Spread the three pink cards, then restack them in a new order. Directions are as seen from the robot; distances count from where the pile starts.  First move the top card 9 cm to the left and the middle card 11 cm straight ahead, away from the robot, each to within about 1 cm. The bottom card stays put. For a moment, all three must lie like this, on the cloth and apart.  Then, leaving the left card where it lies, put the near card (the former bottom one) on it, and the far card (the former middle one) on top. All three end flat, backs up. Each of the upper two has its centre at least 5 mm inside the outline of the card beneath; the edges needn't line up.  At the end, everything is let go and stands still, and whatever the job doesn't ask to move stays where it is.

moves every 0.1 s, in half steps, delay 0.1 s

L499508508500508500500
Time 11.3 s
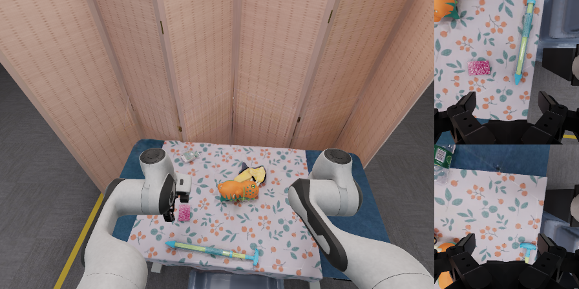C549 R577711344500600499494499400085e572626227 L452710349501600502497502400085e447627229

L497516516500516500500
L494532530498528502500
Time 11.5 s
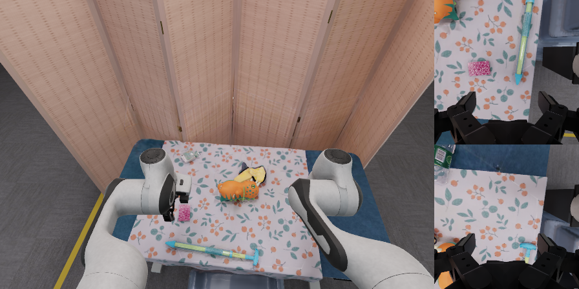C549 R577711344500600499494499400085e572626227 L452710350501600502493502400085e447626230

L493542541498536502500
L493550549498544502500
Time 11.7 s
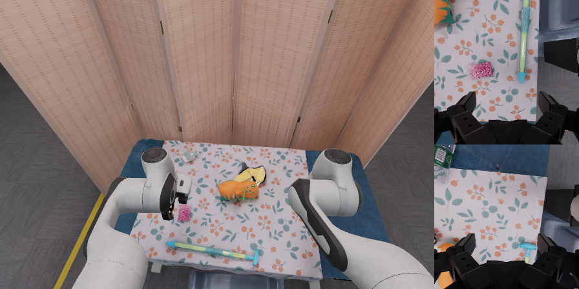C549 R577711344500600499494499400085e572626227 L451714353500600501481501402085e446624235

L492556553498548502500
L490560553498550502500
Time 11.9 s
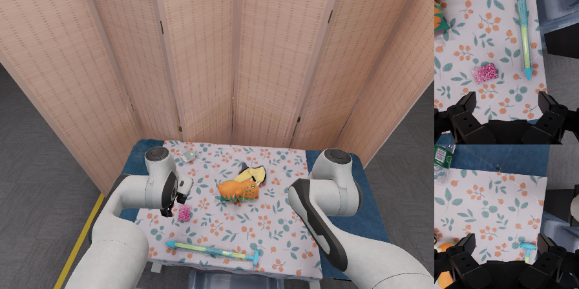C549 R577711344500600499494499400085e572626227 L451720358499600500465500406085e445621243

L490560553498552502500
L490560551498552502500
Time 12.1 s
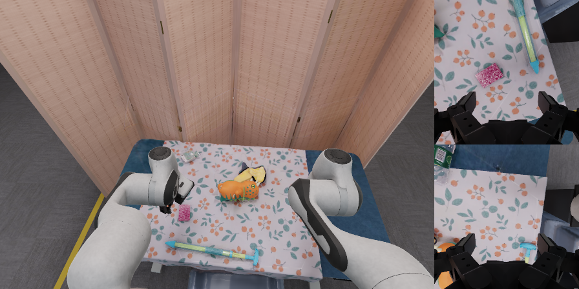C549 R577711344500600499494499400085e572626227 L450726363498600499447499415085e444619252

L491560549498550502500
L493564547498550502500
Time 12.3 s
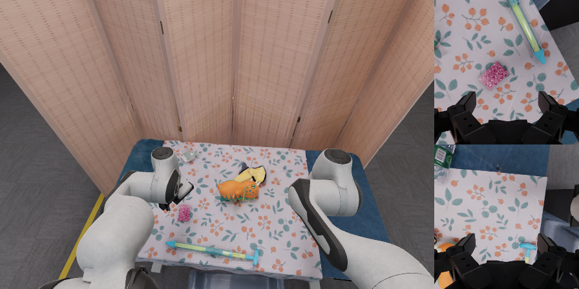C549 R577711344500600499494499400085e572626227 L449732368497600499432497427085e445618260

L493566545498550502500
L493568543498552502500
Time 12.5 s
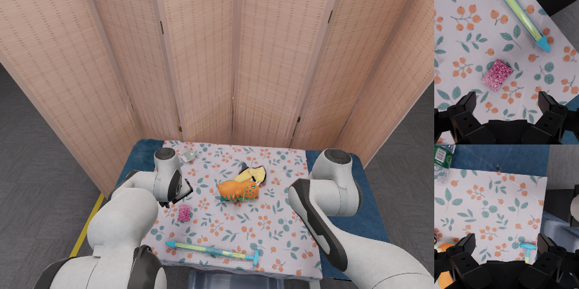C549 R577711344500600499494499400085e572626227 L448741373496600499416496445085e446618271

L493568541498552502500
L492564535498546502500
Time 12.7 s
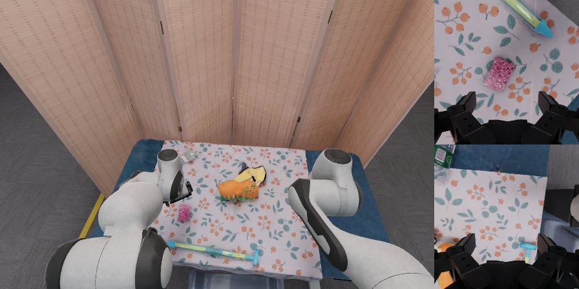C549 R577711344500600499494499400085e572626227 L447748377495600499407495463085e447619280

L494560528498542502500
L497548520498534502500
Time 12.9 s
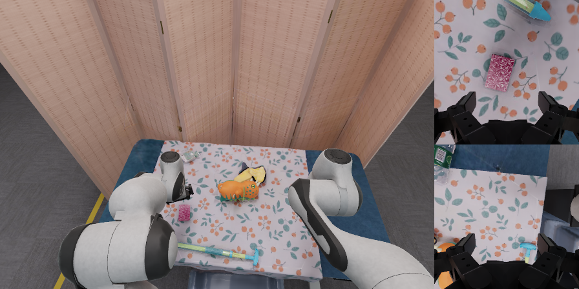C549 R577711344500600499494499400085e572626227 L447753379494600499403494475085e448620285

L499540516500526502500
L499524512500518500500
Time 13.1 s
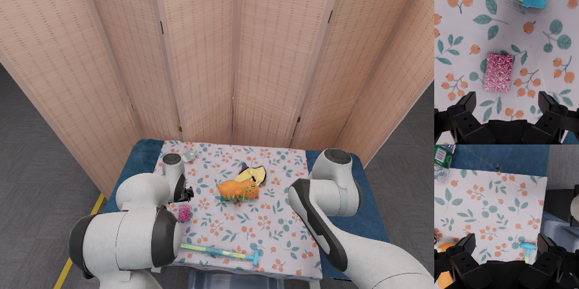C549 R577711344500600499494499400085e572626227 L446758381493600499401493486085e449622290

L499516508500512500500
L498508506
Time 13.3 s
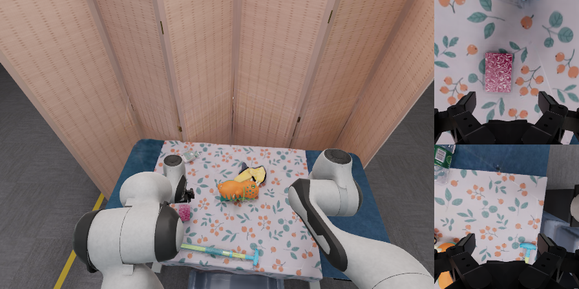C549 R577711344500600499494499400085e572626227 L446761382492600499401492492085e450623293

L500504504
hold
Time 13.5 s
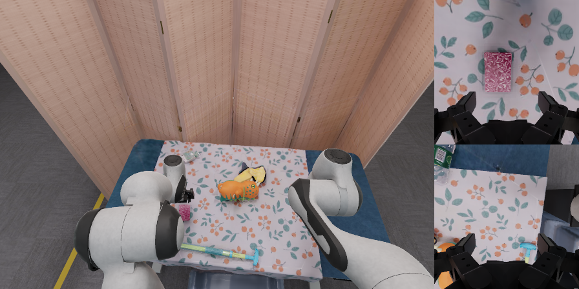C549 R577711344500600499494499400085e572626227 L446761382492600499400492494085e450623293

hold
hold
L504520496500502500484
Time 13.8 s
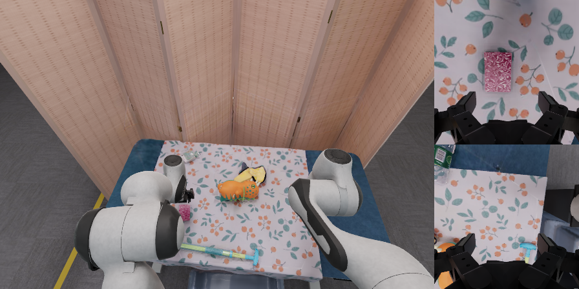C549 R577711344500600499494499400085e572626227 L446761382492600499400492494085e450623294

L509540491500504500484
L515562487500504500488
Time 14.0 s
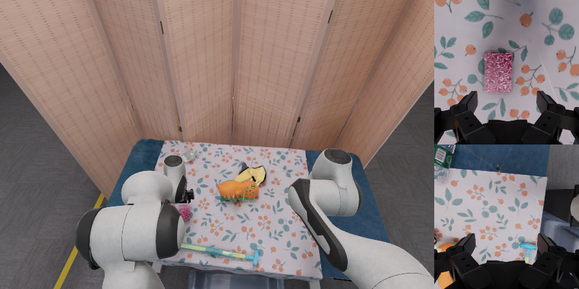C549 R577711344500600499494499400085e572626227 L447763382492600499400492495076e450623295

L517566485500504500500
L511546489
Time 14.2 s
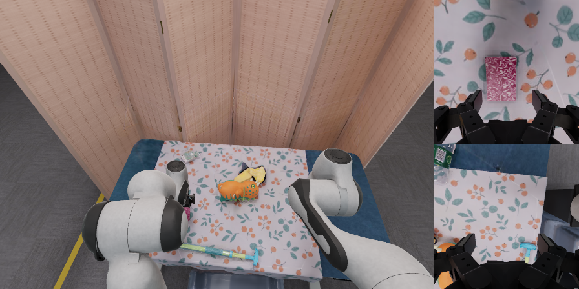C549 R577711344500600499494499400085e572626227 L448770380492600499400492496069e452625299

L506526494
L502506500
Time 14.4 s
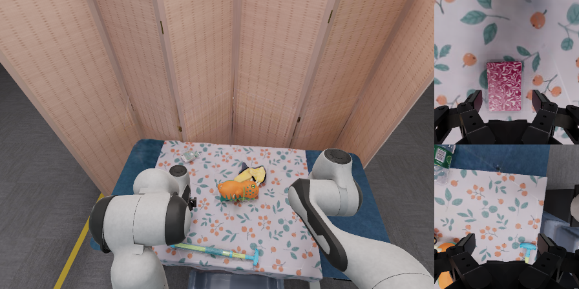C549 R577711344500600499494499400085e572626227 L449775379492600499400492497069e453627302

hold
hold
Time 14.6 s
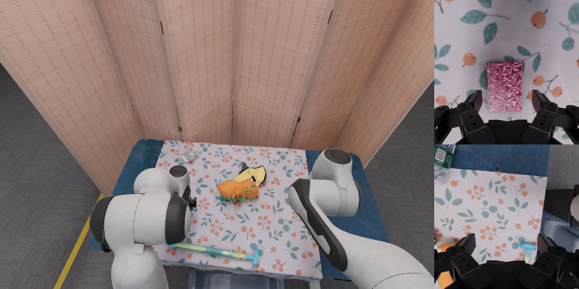C549 R577711344500600499494499400085e572626227 L449775379492600499400492497069e453627303

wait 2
L502518500
L500536498
L500542498
